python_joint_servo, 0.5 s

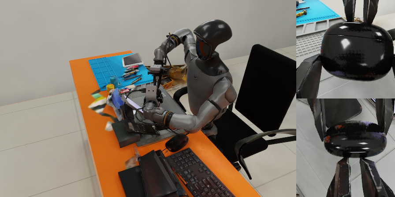R joints 77 -86 -74 -44 70 33 38, 167 -174 96, 29 48 -83, 82 -58 -5, 9. L joints -60 17 -61 23 -47 4 -65, 190 -140 75, -51 -85 -15, -86 50 7, 58. Camera 552 701 723, -29 -75 -59, -93 36 0
right.servo_j([1.337, -1.509, -1.298, -0.774, 1.229, 0.582, 0.663])
right.gripper.move(0.009)
left.servo_j([-1.048, 0.291, -1.071, 0.397, -0.824, 0.066, -1.142])
left.gripper.move(0.058)

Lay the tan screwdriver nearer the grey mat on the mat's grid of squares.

right.servo_j([1.331, -1.209, -1.094, -0.684, 0.970, 0.219, 0.879])
right.gripper.move(0.025)
left.servo_j([-1.048, 0.376, -1.078, 0.267, -0.823, 0.147, -1.068])
left.gripper.move(0.048)
